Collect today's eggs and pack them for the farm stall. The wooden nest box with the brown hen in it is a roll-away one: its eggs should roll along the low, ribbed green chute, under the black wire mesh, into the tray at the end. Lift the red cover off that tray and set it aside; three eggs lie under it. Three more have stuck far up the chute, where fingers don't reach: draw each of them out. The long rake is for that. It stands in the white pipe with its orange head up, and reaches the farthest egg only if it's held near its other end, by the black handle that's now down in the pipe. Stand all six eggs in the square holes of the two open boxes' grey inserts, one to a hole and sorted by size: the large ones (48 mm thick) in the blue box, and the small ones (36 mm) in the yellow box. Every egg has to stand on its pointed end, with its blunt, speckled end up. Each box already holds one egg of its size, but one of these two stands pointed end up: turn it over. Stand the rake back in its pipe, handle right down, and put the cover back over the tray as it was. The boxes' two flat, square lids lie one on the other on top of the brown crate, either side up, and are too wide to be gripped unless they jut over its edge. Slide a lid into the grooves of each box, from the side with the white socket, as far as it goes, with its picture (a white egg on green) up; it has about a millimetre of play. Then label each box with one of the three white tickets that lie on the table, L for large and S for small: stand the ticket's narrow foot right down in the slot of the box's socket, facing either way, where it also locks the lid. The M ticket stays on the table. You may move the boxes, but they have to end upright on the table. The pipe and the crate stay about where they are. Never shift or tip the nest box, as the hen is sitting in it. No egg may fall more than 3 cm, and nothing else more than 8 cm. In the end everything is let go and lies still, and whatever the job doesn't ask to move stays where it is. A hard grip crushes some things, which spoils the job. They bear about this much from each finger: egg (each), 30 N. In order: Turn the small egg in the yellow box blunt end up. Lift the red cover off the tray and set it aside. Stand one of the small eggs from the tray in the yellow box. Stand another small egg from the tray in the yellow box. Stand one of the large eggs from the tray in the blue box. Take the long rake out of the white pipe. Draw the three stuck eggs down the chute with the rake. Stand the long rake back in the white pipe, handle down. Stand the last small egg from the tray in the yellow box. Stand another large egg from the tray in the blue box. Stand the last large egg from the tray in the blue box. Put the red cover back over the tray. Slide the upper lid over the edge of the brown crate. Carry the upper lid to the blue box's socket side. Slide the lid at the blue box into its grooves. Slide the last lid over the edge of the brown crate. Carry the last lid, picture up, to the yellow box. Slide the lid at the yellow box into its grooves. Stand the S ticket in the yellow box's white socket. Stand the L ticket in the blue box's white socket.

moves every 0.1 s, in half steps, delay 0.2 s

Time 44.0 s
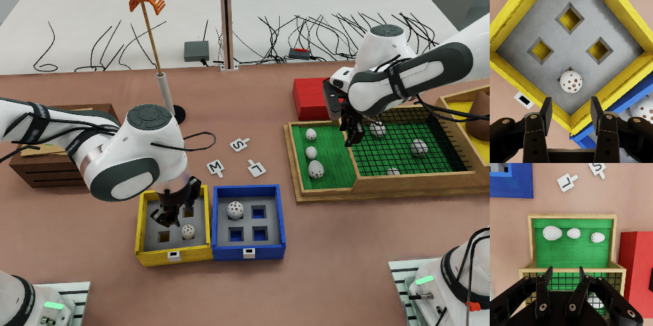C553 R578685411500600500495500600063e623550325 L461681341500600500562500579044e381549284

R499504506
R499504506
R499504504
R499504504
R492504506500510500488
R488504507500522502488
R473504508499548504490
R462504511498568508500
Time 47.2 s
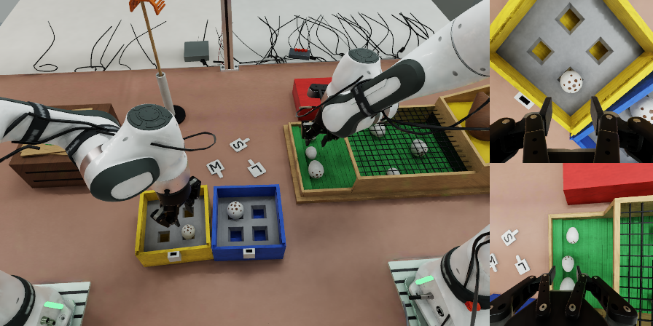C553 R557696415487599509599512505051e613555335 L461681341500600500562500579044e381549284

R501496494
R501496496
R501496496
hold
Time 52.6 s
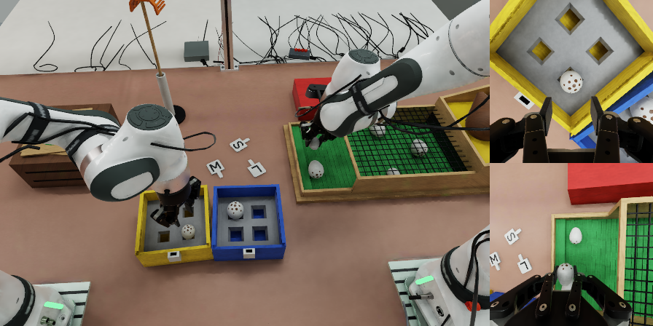C553 R556697415486599509599513507037e612555336 L461681341500600500562500579044e381549284

R495500503
R495500503
R497500505
R497500505
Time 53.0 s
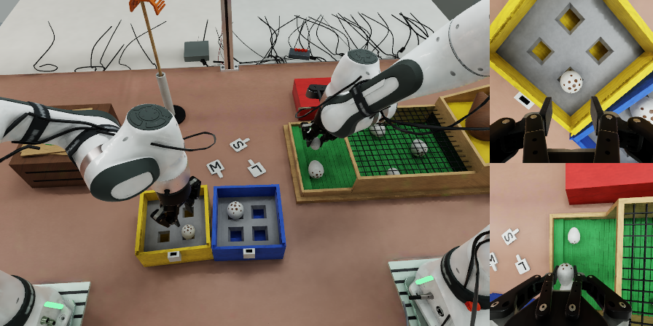C553 R556697415487599509599512506037e612555336 L461681341500600500562500579044e381549284

R499500506
R499502504
R499504504
R500504502
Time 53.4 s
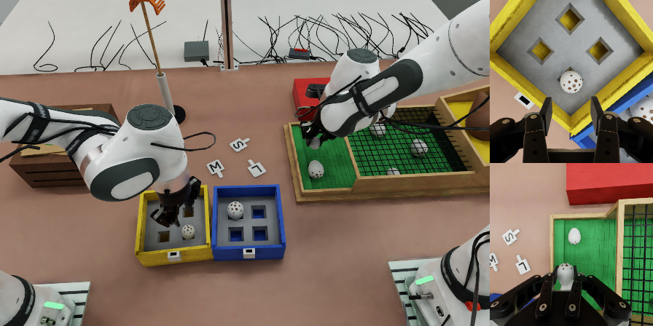C553 R556696416487599509599512506037e612555336 L461681341500600500562500579044e381549284

R500504502
R498500500500490498500
R496498499500480498500
R491488496503456497500
R485480492505436497500
R483470487505416497500
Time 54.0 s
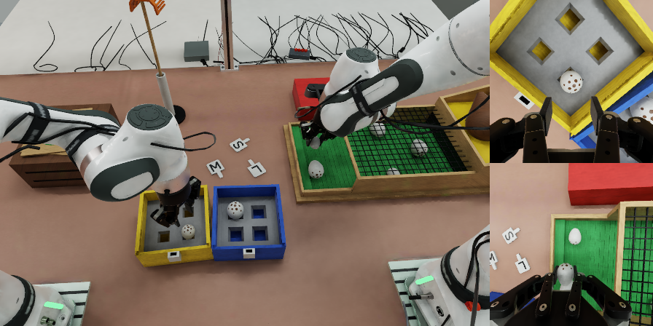C553 R556696416488599509598511514037e612555336 L461681341500600500562500579044e381549284

R482460483505404497500
R484452481505398497500
R485446480505396497500
R483444477505394497500
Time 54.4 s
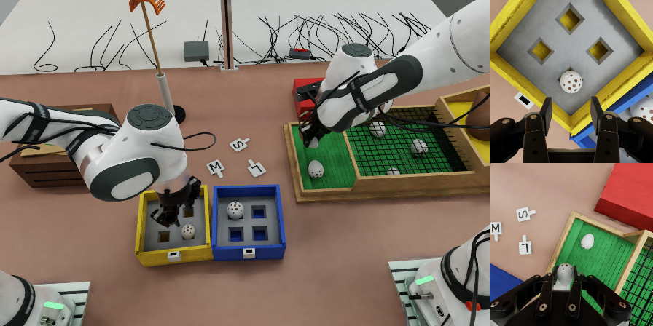C553 R552693414488599505578507562037e613555335 L461681341500600500562500579044e381549284

R484446475505394497500
R484448475507394498500 L515494512503502497507
R485450478507394498500 L529488524505504495507
R483452477505398503500 L564476556511510488507
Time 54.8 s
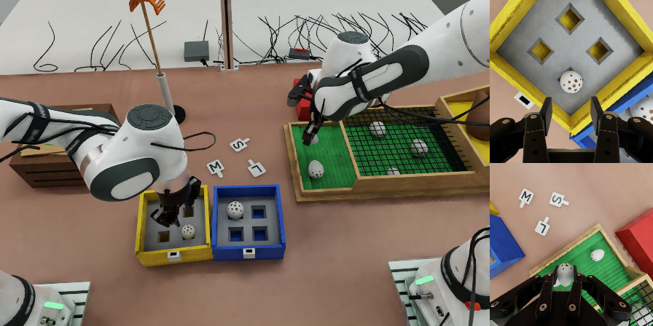C553 R549686411489599500534504594037e614553333 L462680341500600500562500579047e381549284

R479454476504402509500 L595468582515514483500
R468456471498418532500 L625462607519518476500
R454458463489432551500 L647460620519520474500
R446462459480446571500 L657462627520522472500
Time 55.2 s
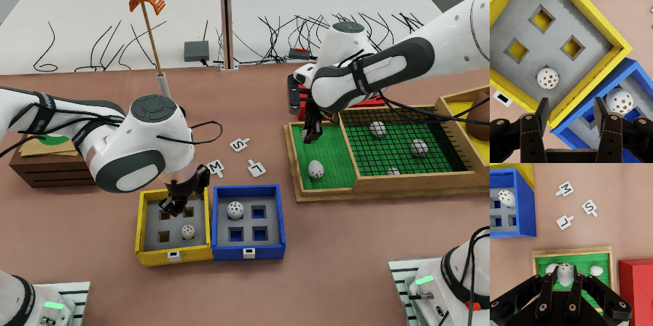C553 R546681409486599496491503600037e615553331 L472674351507599509566489574051e383549288

R440462460472456584500 L665462629520522470500
R434462460470464591500 L667462630520524470500
R428464467467468595500 L667460630520524470500
R427474477469472589500 L656462625520522472500
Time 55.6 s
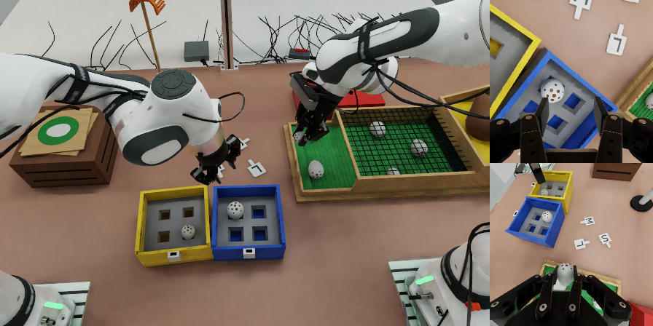C553 R537675400449581471461508592037e617554334 L497665373524595521572468562051e390552304

R427484485470474585500 L648464616517520473500
R437492496478482569500 L620474589514518479500
R445496505484488554500 L596482562510516484500
R458496510491496535500 L564492531508514492500
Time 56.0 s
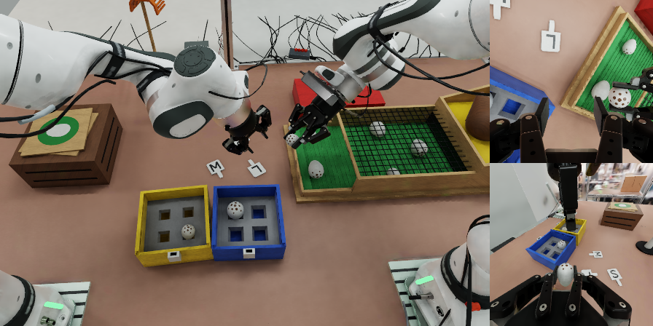C553 R530672395430553452447505584037e617557343 L513659389537589527571455554051e395557317

R468490510496500522500 L541496510505510495500
R475486510500502515500 L525496498505508497500
R481482510503504513500 L517496496504508499500
R483484508503506511500 L514498495504508499500
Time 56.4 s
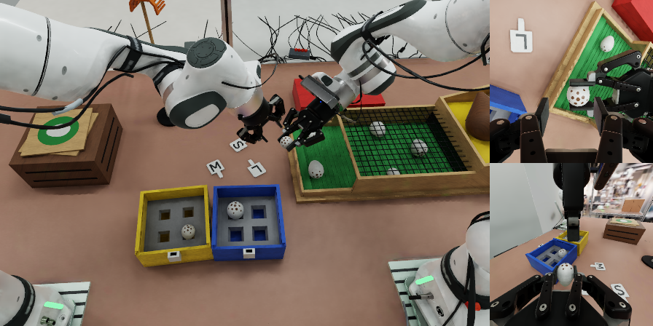C553 R527673395427544447443504582037e616562351 L520659394540587527571452551051e398561323

R488488507503506511500 L511498497504506499500
R493492504502504509500 L511500497504506499500
R498498501 L507500498
L504500499
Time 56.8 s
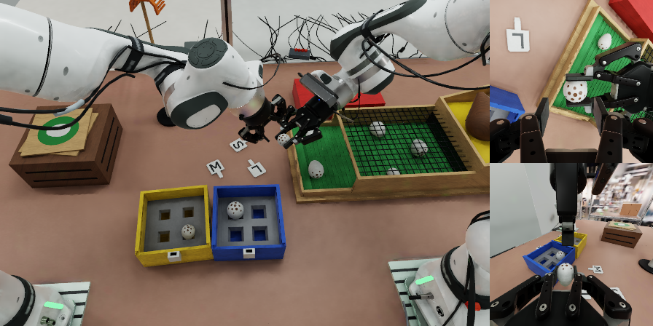C553 R525671396425541449444501583037e616562352 L521658393541587527572451549051e399561322

R501504496
R501504494
R501504496
hold
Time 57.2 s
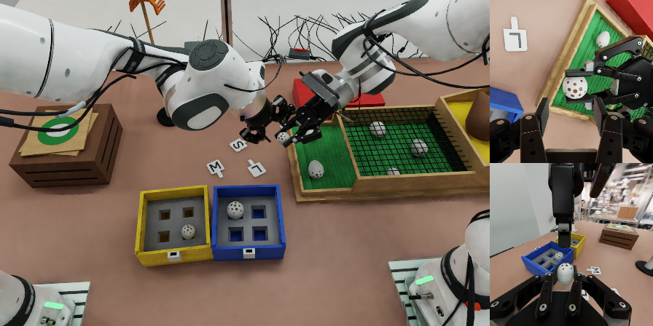C553 R525671396424540449444500583037e616562352 L521658393542587528572450548051e399561322

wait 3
L504508501
L507512504
L516526508
L524538512500498498500
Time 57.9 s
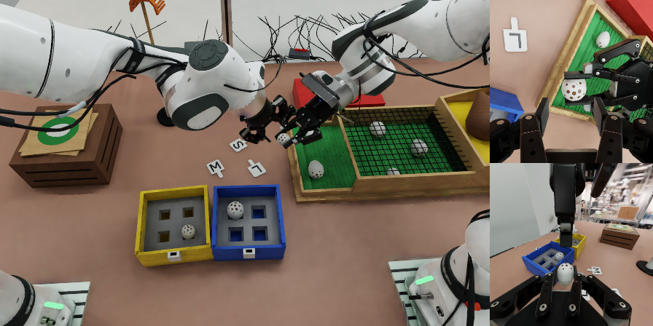C553 R525671396424540449444500583037e616562352 L522659393541587528573450547051e400562323

L531548516
L535554517
L533550517
L531542516
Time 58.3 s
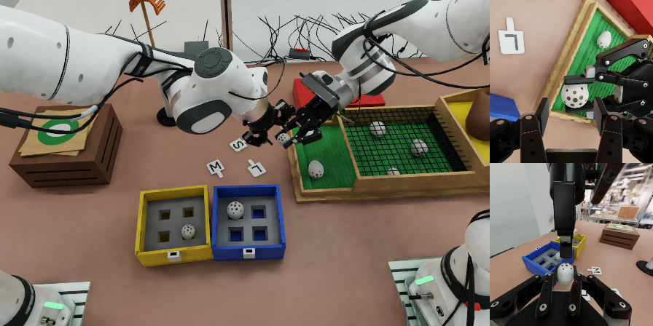C553 R525671396424540449444500583037e616562352 L524665395542586528573450546051e403565326

L525530515
L520518511499496496500
L514508510501494496500
L509502506
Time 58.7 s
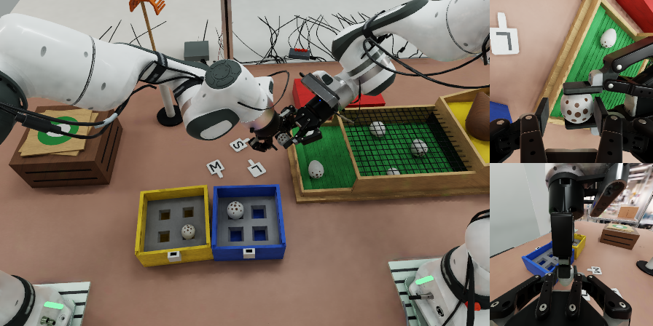C553 R525671396424540449444500583037e616562352 L528672397542586527573450546051e407569329

L503498503
L504496501
L502494500
L501494502
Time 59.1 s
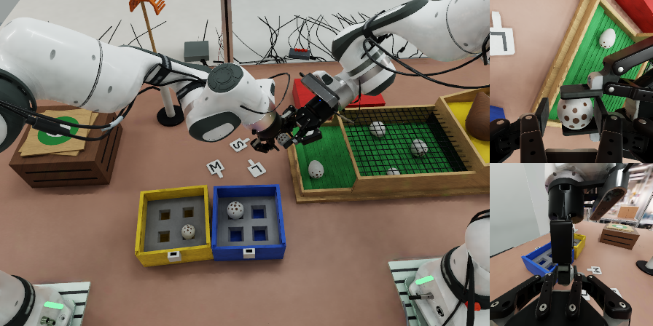C553 R525671396424540449444500583037e616562352 L529673397543586528573449546051e408570330

L500496502
L500496502
hold
hold
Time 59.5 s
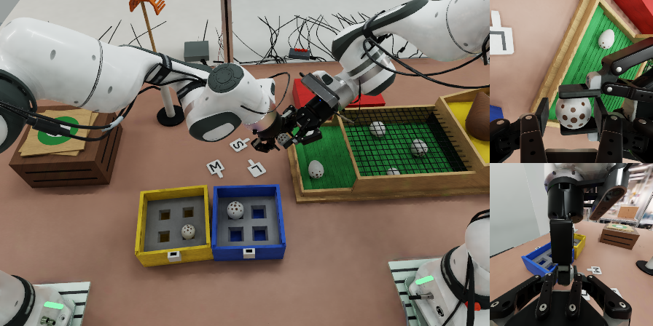C553 R525671396424540449444500583037e616562352 L529673398543586529571449547051e408570330

hold
hold
L498498500500502502485
L498498500500502502485
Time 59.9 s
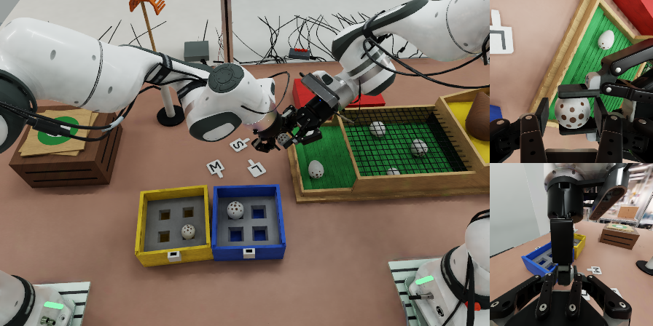C553 R525671396424540449444500583037e616562352 L529672398543586529571448548051e408570330

L498498500500502502485
hold
hold
hold
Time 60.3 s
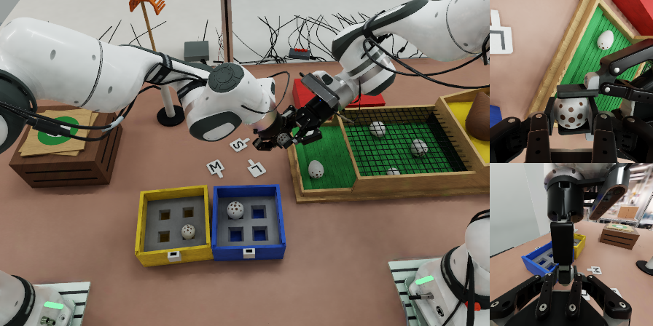C553 R525671396424540449444500583037e616562352 L529672398543586529571448548037e408570330

hold
hold
hold
hold
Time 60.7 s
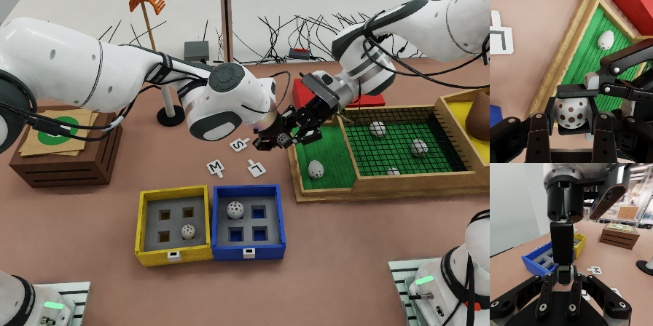C553 R525671396424540449444500583037e616562352 L529672398542586529572449548037e408570330

hold
hold
hold
hold
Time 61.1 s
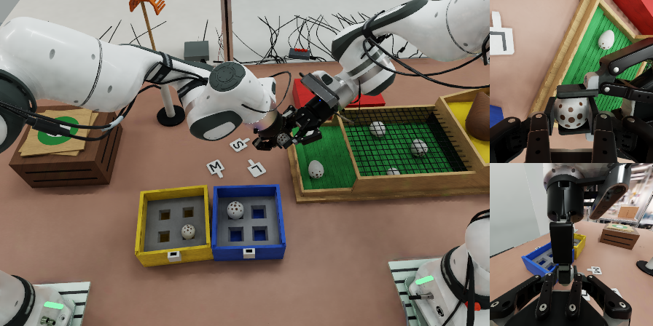C553 R525671396424540449444500583037e616562352 L529672398542586529572449547037e408570330

hold
R500502500500500498514
R500502500500500498514
R500502500500500498514
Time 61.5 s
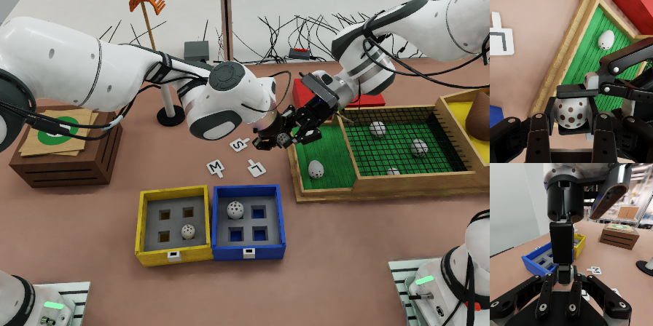C553 R525671396424540449444500583037e616562352 L529672398542586529572449547037e408570330

hold
hold
hold
hold
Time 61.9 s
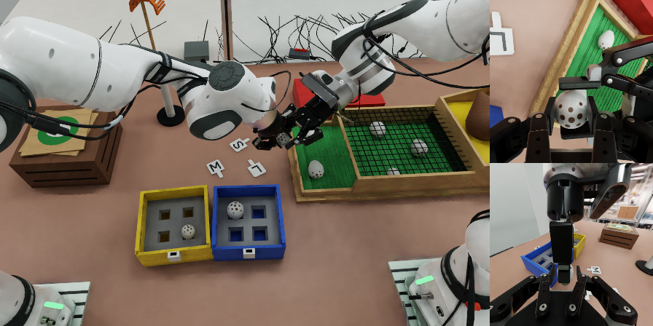C553 R525671396424541449445500583051e616562352 L529672398542586528572449547037e408570330

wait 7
R511494505 L495490497
R522488512 L489478493
R542486529509492498500 L468462481498498500500
R560484546516486494500 L444448469497496503500
R576492567536468489500 L399452451494492509500
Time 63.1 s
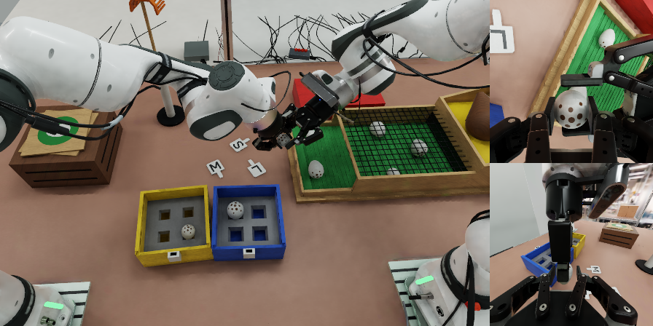C553 R527672397425542450444500583051e616562352 L529671397543586527571449548037e406569329

R582504583552452482500 L362462436492488516500
R581520593568436478500 L326486420488484524500
R575536602579426475500 L306504413485482527500
R570552607586420472500 L296516409482480529500
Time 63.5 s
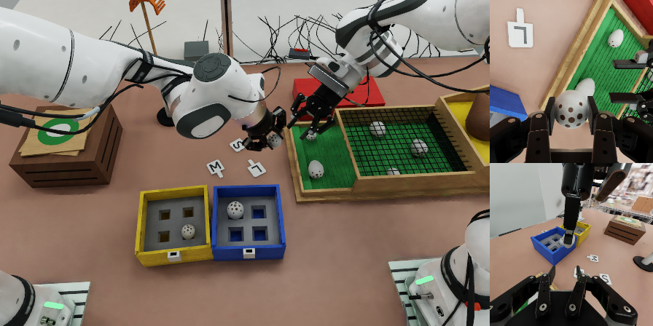C553 R540673409441562449428489569051e617562352 L516667390538589523571455554037e399562322

R565562608588416471500 L292520409482480529500
R561572598582420471500 L294520410484480529500
R561576592573424473500 L297516413484480529500
R555582568555442479500 L301514414484478529500
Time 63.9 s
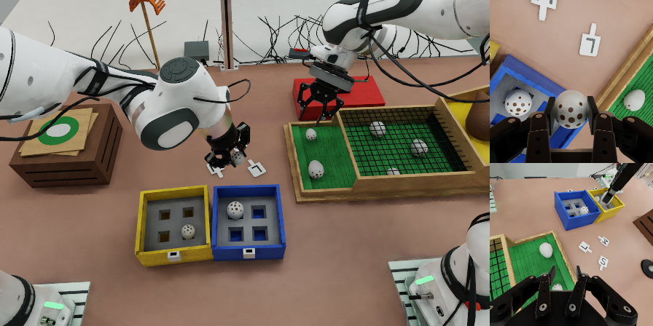C553 R552681428476593472404481522051e614562351 L485673374522597513570475567037e389552305

R552590548537456485500e506516526 L305510415485478527500
R541586525519472490500e513520536 L319506425487480526500
R530576514507482496500 L330504432488482522500
R517552504500488500500 L368498450494486517500
